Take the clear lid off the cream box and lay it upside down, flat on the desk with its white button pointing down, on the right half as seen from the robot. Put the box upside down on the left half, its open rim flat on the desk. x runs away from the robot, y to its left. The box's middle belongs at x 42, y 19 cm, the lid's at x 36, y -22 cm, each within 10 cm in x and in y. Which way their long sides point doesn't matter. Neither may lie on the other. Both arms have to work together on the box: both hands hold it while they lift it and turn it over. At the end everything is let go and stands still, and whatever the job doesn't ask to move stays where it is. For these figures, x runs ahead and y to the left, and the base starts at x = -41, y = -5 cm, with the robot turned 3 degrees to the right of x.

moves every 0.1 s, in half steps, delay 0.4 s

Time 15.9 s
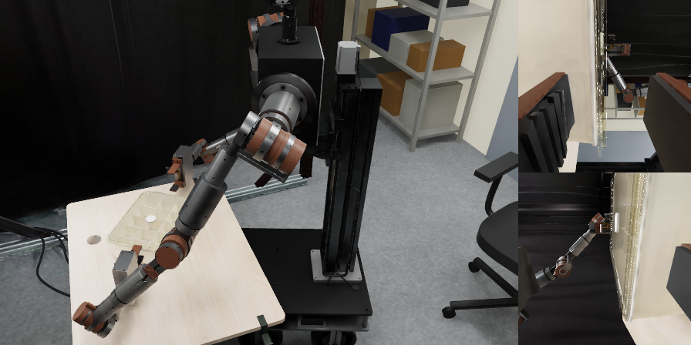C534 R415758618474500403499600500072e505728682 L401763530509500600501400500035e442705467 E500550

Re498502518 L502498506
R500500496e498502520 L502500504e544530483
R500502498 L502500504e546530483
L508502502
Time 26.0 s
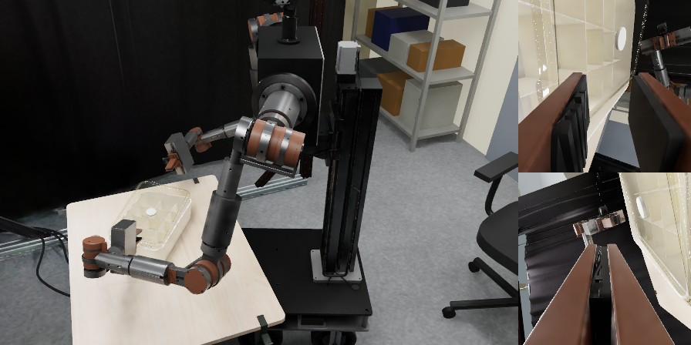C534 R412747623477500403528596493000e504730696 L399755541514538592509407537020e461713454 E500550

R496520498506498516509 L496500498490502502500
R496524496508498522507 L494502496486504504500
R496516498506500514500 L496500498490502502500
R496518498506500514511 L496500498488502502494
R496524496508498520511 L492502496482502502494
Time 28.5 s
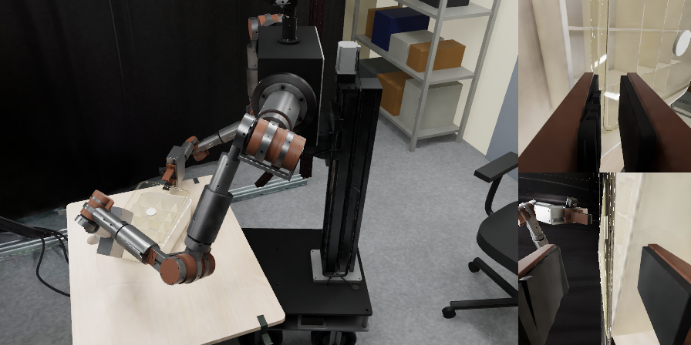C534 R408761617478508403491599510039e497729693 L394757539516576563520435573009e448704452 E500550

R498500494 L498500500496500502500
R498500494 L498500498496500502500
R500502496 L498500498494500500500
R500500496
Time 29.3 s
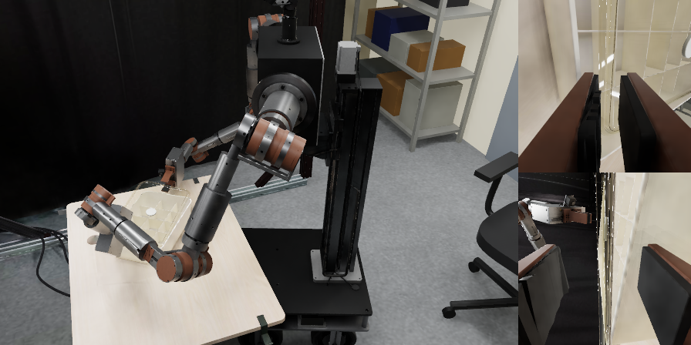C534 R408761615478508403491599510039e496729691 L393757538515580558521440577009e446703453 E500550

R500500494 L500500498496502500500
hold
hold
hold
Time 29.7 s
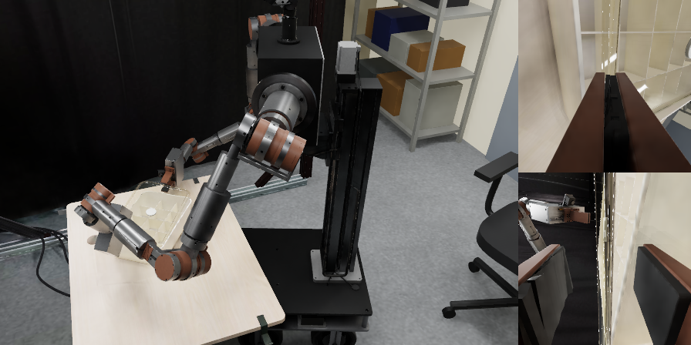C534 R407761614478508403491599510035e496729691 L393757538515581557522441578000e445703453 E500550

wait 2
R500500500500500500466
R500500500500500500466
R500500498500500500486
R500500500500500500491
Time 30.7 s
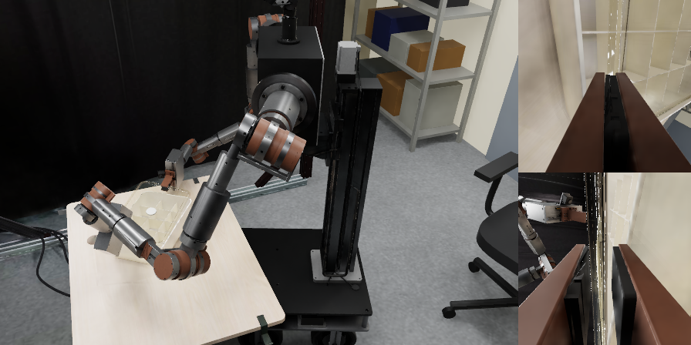C534 R407762613478508403491599511010e496728690 L392757538515582555522443579000e444702454 E500550

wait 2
R500496502
R500492504498500498492
R500484506494500496492
R500478508492500494491
R500476510492500492491
R502476510492500492492
R500474512492500490492
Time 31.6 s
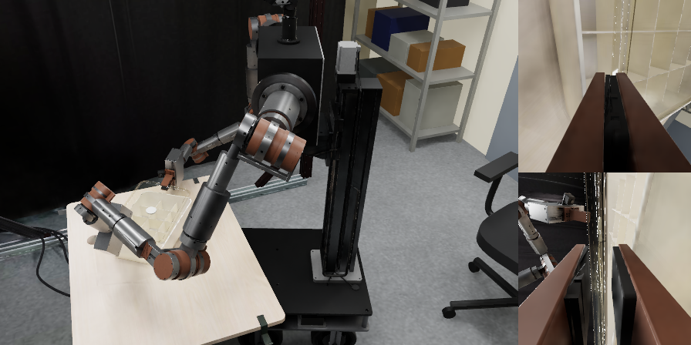C534 R408761613478507403492599509010e496728690 L392757538515582555522443579000e444702454 E500550

R498474514494500486492
R498484510496500490492
R498484512496500488492
R496480516496498480492
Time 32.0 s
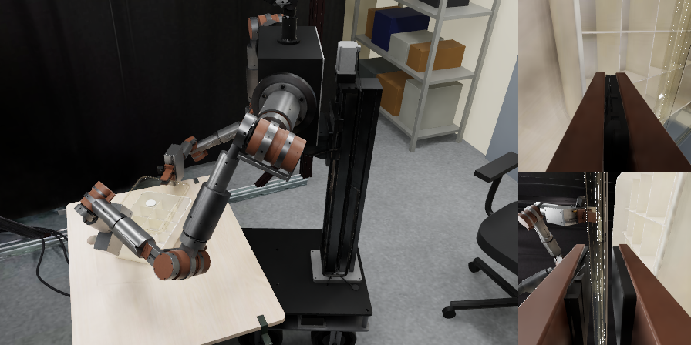C534 R408755615479502402498600503010e496729691 L392757538515582555522443579000e444702454 E500550

R496478516496498480492
R494480516496498480492 L500500502
R494478518496498478492 L500500504
R496480518496498478492 L500500506
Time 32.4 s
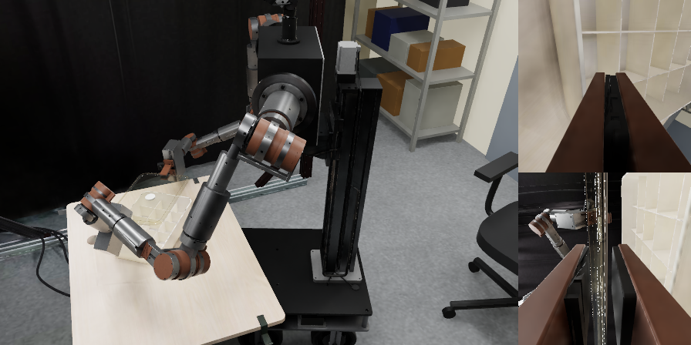C534 R407751618479501402509600499010e497729693 L392757538515582555522443579000e444702454 E500550

R494478518496498478492 L502502510
R494478518495498476492 L504504512
R494478516496498478492 L504504512
R494480516496498478492 L504504514
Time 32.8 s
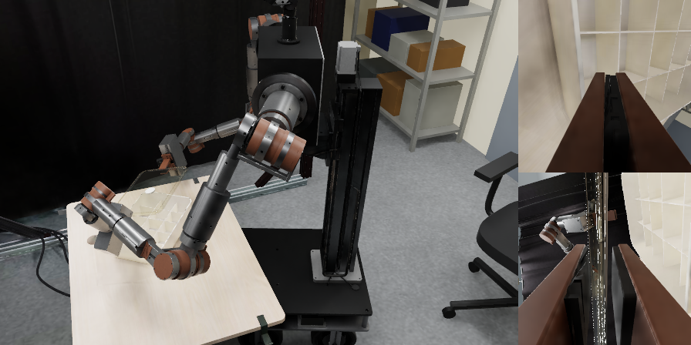C534 R407747621481501402525597496010e496729695 L393757539515582555522443579000e444702454 E500550

R494480518495498476492 L504504516
R496482516496498478492 L504504514
R494480516496498478492 L504506512
R494478518495498474492 L502508512
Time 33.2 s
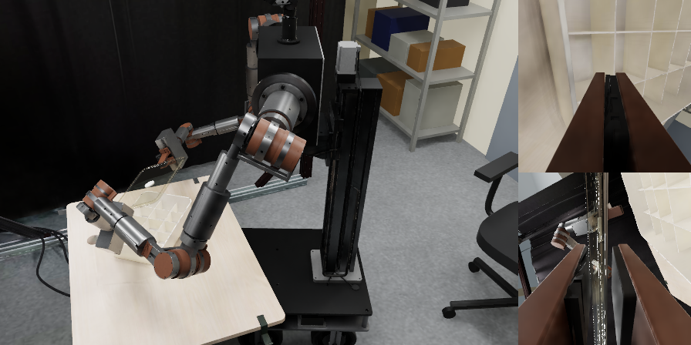C534 R406743625482500402542590493010e495729698 L393758541515582555522443579000e444703455 E500550

R494482516498498480492 L502508512
R494484516498498478492 L504514508
R494480518495498472492e490498502 L504520506
R496484514498498480492e492498500 L502518506
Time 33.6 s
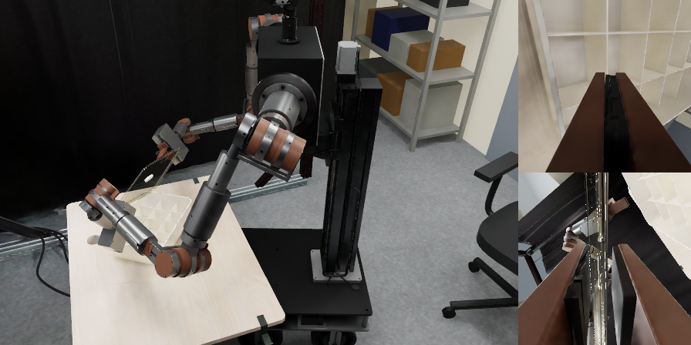C534 R405738629484500401560579490010e493729701 L394759544515582555523443579000e444704457 E500550

R494486514498498480492 L500520506
R494482516495498472492 L502524506
R494486514498498480492 L502518504
R496488514498498478492 L502516500
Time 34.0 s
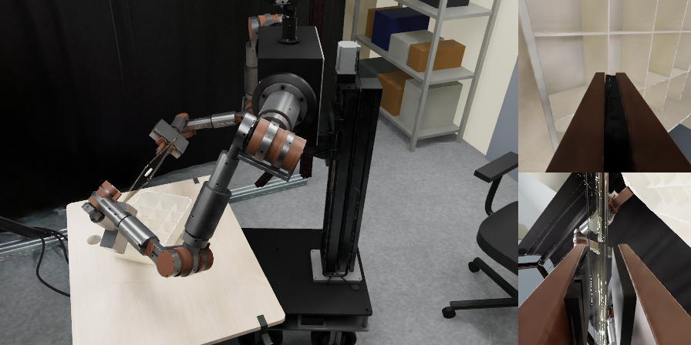C534 R404735632486500401572569490010e491729703 L394762545515582555522443579000e445705459 E500550

R494486518495498468492 L500520498
R492486520495498466492 L498516488
R492486520497496466492 L494508480
R494488520497496468492 L493502476
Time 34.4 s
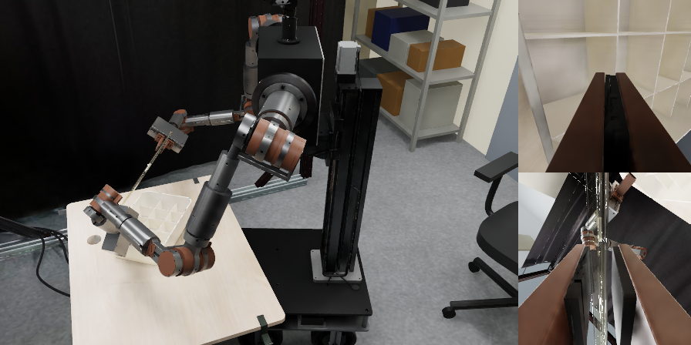C534 R403732635487500401583555490010e489728704 L394766546515582555522443579000e445706460 E500550

R494492518497498468492 L495500472
R496496510498498480492 L498500480
R496496512498498480492 L502500480498498500500
R494496516497498470492 L505500476498496500500
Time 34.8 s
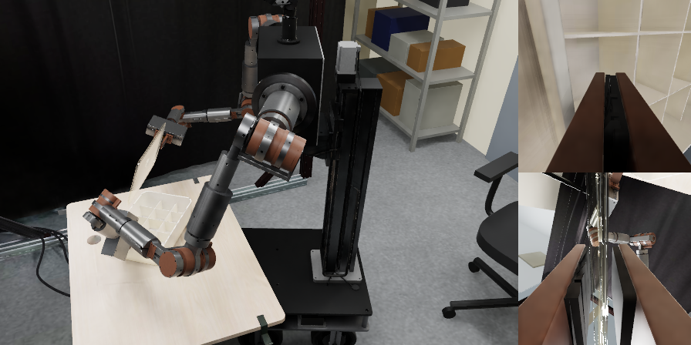C534 R402729639490500401594532490010e487728707 L394769544515582555523442579000e446707460 E500550

R496498510498498480492 L506502484
R496498510498498482492 L508502484500498500500
R496500514497498472492 L512500478500496500500
R496500510500498480492 L510500482
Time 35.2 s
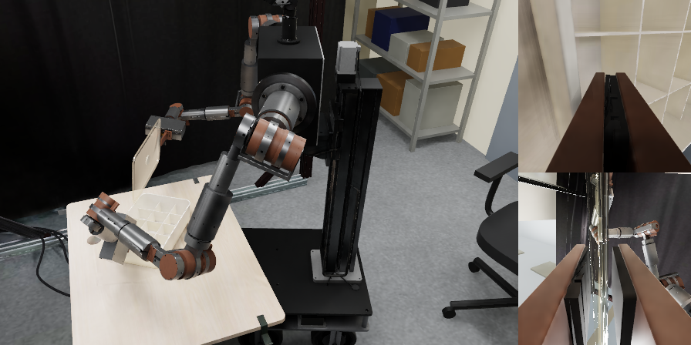C534 R401728641491500400599512491010e485727710 L394768540515582555522443579000e447706457 E500550

R496502510500498480492 L512502484500498500500
R496504512497498472492 L514500480500496500500
R496502510500498480492 L512502482
R496504510500498480492 L512502482500496500500
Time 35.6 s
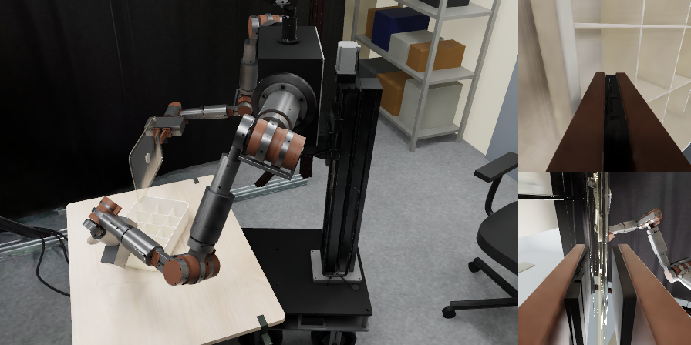C534 R401728644493500400600495493010e483726711 L395769536513582556520443580000e450707453 E500550

R496508512497498472492 L513500478
R496506508500498480492 L510502482
R496506508499498478492 L510500482500496500500
R496510512499498470492 L514500480
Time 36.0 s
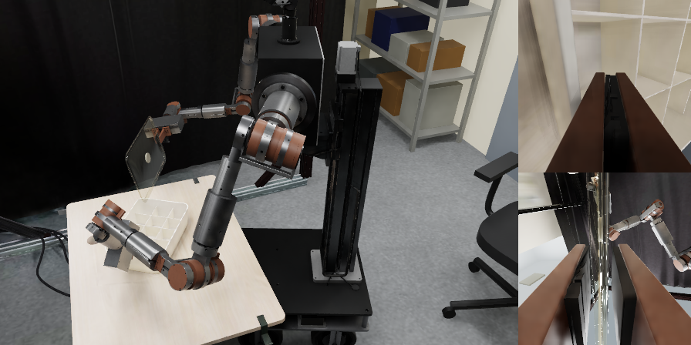C534 R400729646494500400598479494010e481726713 L398769532512582556518443580000e453707449 E500550

R498508508500498480492 L512502482500496500500
R498510508500498480492e490498494 L510500484
R496514510499498472492e486496496 L513500478500496500500
R494510508500498480492 L510502482
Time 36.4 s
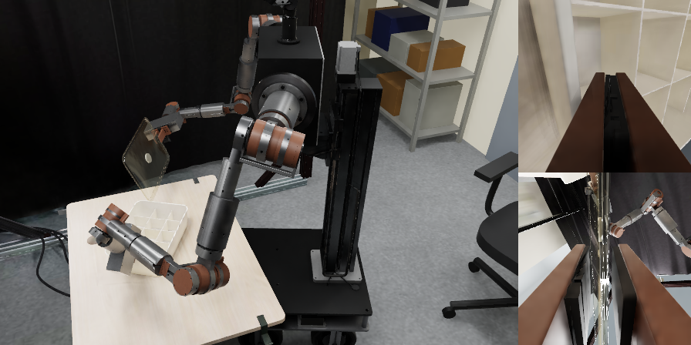C534 R399731648496500400592460496010e479725714 L400769528511582556516443580000e457707446 E500550

R498512508499498478492 L512502482498496500500
R498518508499498470492 L514500478
R498514506500498480492 L512502482
R496512506500498480492 L510502484500496500500
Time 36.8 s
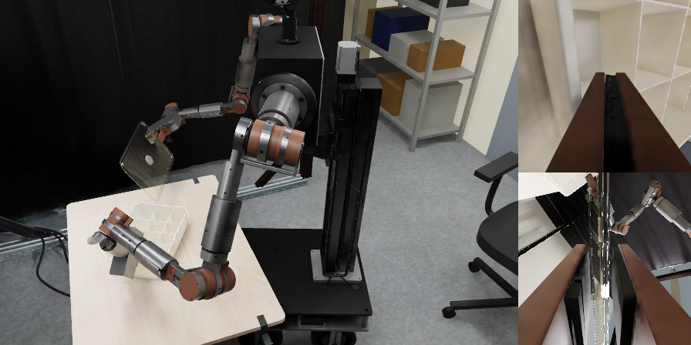C534 R399733650497500400584445498010e477724715 L402769525509582557514442580000e461707442 E500550

R496520508499498472492 L514500478
R498514506500498480492 L512500482500498498500
R498514506500498480492 L510502482500496500500
R496522508501498472492 L512500480
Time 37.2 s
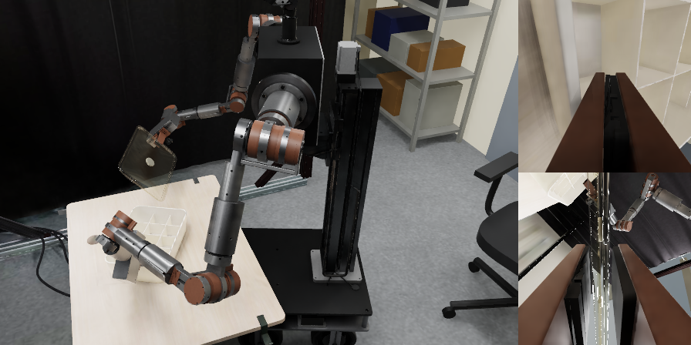C534 R399736652499500400573431499010e474723715 L404769521508582557512443581000e464707439 E500550

R498518506501498478492 L512502484500498500500
R498516504500498480492 L512502484500496498500
R498522506499498472492 L513500478
R498518504501498478492 L510500482498496500500
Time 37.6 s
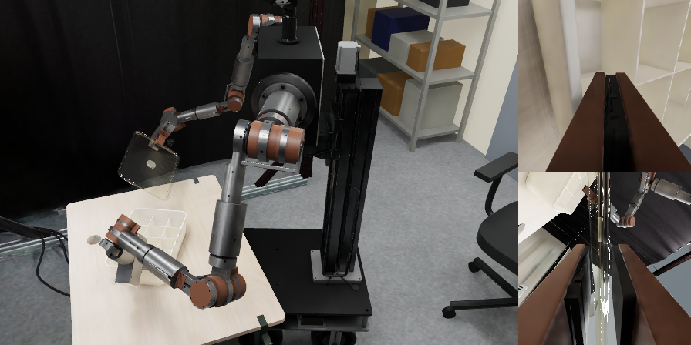C534 R398740653501500400559419500010e471722716 L407769517506582557510443581000e468706436 E500550

R498518504502498480492 L510500484
R498524504499498474492 L514502480500496500500
R498520504499498478492 L510502482
R496518502501498478492 L512500482500496500500
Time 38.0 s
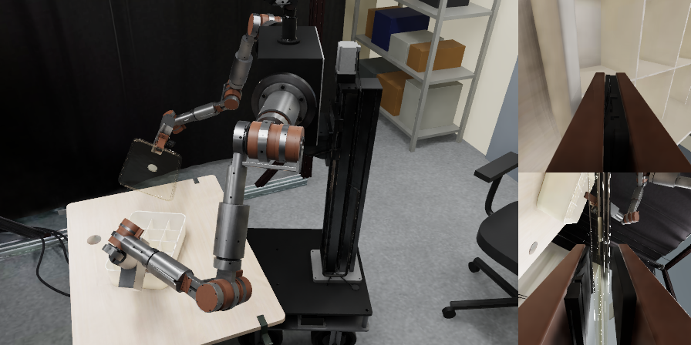C534 R398745654502500400544410501010e468720716 L409769513505582557508443582000e472706433 E500550

R496524502501498474492 L514500480
R498520502501498478492 L512502482
R498518502502498480492 L510500482500496500500
R498524502502498478492 L512500480
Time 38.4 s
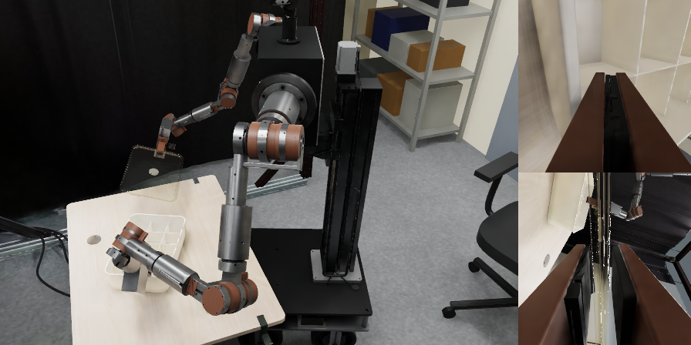C534 R398749655504500400528404501010e464718716 L411769510503582557506443582000e475705430 E500550

R498520502502498482492 L512502482500496498500
R496518500500498488492 L512500482
R498524500500498490492 L513500478500496500500
R494512500500500492492 L512500482
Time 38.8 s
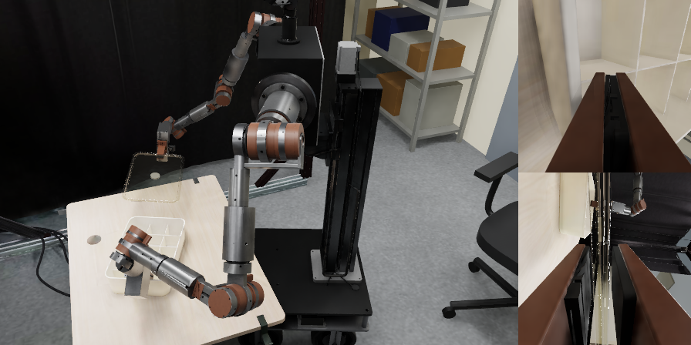C534 R398754655505500400511401500010e458715715 L413769506502582557504443582000e479704428 E500550

R494510500e482498496 L512502482500496500500
R498522500 L514500478
R500522500 L512504484498496500500
R500520500 L510504482
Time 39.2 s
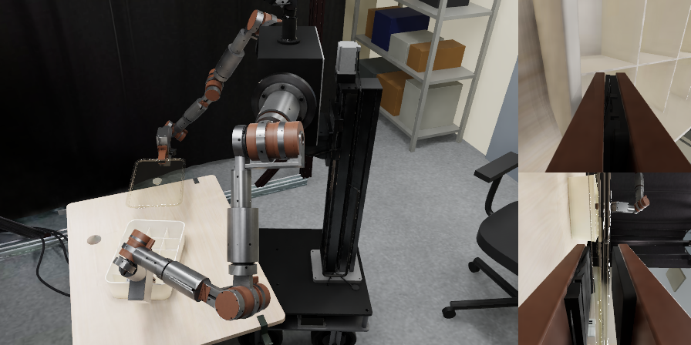C534 R398760656507500400501400500010e449709714 L416769502501582557502442582000e483703425 E500550

R498522500 L514502478500496500500
R498520500 L510504482
R500520500 L512506482500496500500
R498522500 L514502478
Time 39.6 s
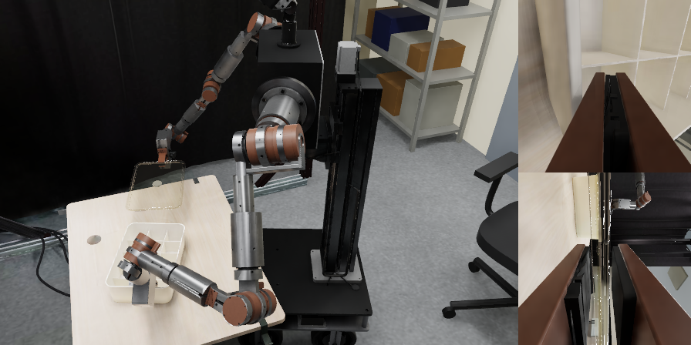C534 R398763656507500400500400500010e446710713 L418768499499582557500443582000e487704422 E500550

R500520500 L510504482
R500520500 L510504484500496500500
R498522500 L512502484
R498522500 L510504484
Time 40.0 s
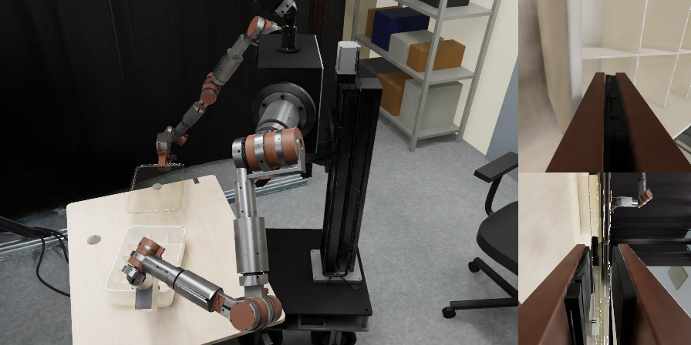C534 R398767656507500400500400500010e445713713 L420768495497582557498443582000e491705419 E500550

R500520500 L506502490498498498500
R498516500 L504502494
R500520500 L502504494e510518504
R500514500 L502502496e510518502
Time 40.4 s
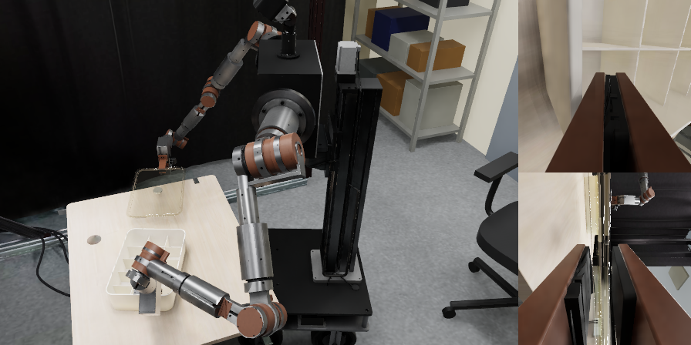C534 R398771656507500400500400500010e444717713 L422769491496582558496442582000e495707417 E500550

R498514500
R498512500
R500514500
R500510500
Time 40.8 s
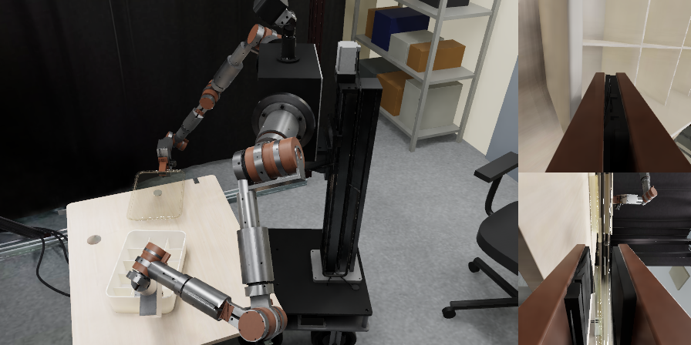C534 R397775656507500400500400500010e443719713 L423769490497583556495443582000e495709416 E500550

R500512500
R500508500
R500508500
R500508500 L500496500
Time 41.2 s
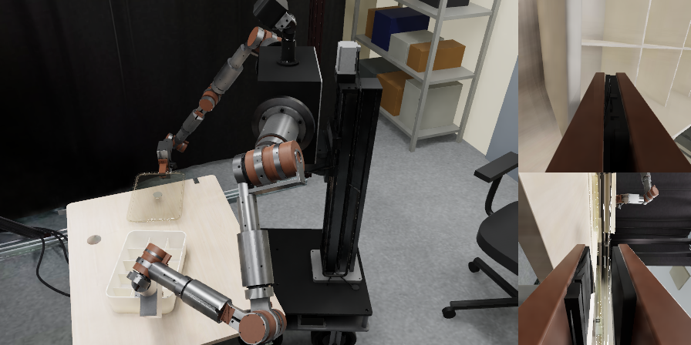C534 R397777656506500400501400500010e443721713 L423769490497582557495443582000e496711416 E500550

R498508500
R500508500 Le506508506
R500504500 Le506512504
R500506500
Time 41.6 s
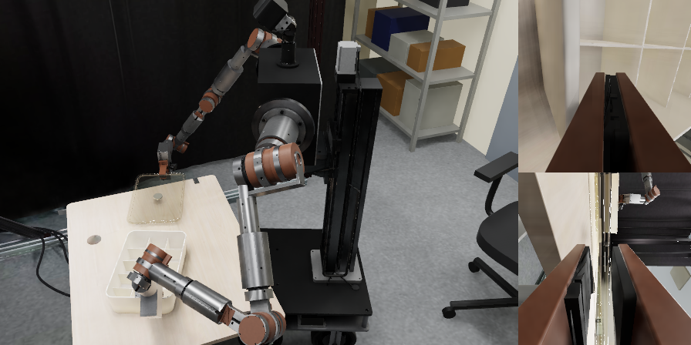C534 R397778656506500400501400500010e443722713 L423769490497582557495443582000e495713416 E500550

R498506500
R498506500
R500504500
R500506500
